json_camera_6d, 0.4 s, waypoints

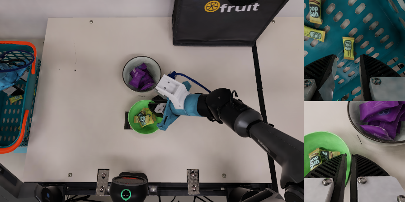R 8 8 676, -63 -1 77, 50 -77 40, 6. L -490 -55 830, 0 27 96, 68 -71 19, 32. Camera 847, -1 -27 -96
{"right": {"position": [0.008, 0.008, 0.676], "rotation": [-0.595, -0.634, -0.494, 0.495, -0.773, 0.396], "gripper": 0.006}, "left": {"position": [-0.490, -0.055, 0.830], "rotation": [-0.734, -0.653, 0.186, 0.679, -0.707, 0.195], "gripper": 0.032}}

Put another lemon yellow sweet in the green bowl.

{"right": {"position": [0.008, 0.008, 0.676], "rotation": [-0.595, -0.634, -0.493, 0.497, -0.773, 0.395], "gripper": 0.000}, "left": {"position": [-0.492, -0.039, 0.886], "rotation": [-0.734, -0.653, 0.189, 0.679, -0.707, 0.195], "gripper": 0.033}}
